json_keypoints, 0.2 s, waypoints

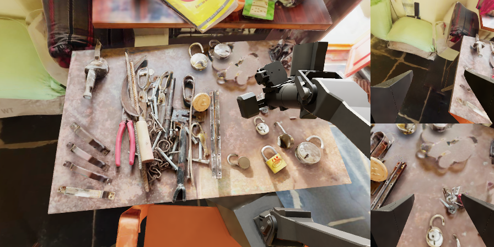R 335 -447 78, 49 -6 -87, -4 -100 4, 78. L 360 314 277, 77 1 -64, 1 -100 0, 86. Camera 188 -131 564, 30 -15 -94, -41 -91 1
{"right": {"points": [276.9, -440.3, 182.9, 337.3, -398.0, 76.2, 333.1, -496.0, 80.2]}, "left": {"points": [267.1, 313.7, 353.0, 360.1, 261.5, 276.7, 359.0, 367.5, 276.3]}}

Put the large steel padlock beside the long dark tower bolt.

{"right": {"points": [338.3, -422.0, 182.1, 398.1, -378.2, 75.4, 392.5, -477.5, 77.9]}, "left": {"points": [267.0, 313.6, 352.8, 360.1, 261.4, 276.6, 358.9, 367.4, 276.3]}}
